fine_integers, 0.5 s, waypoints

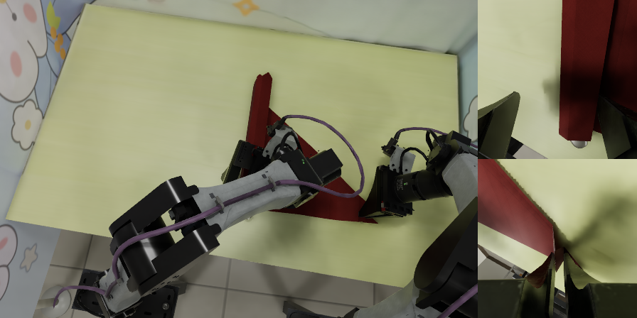R 269 -257 15, -5 47 -88, 3 -88 -47, 9. L 286 23 39, 43 46 -78, 3 -87 -49, 87. Camera 88 -3 802, 30 6 -95, 18 -98 0
26935,-25744,1546,-26510,-484,517,927,28589,2265,3932,-25615,1083,-5899,8700

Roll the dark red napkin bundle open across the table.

27138,-26493,1571,-26933,-656,395,0,28887,4733,5917,-25580,1029,-5817,8700
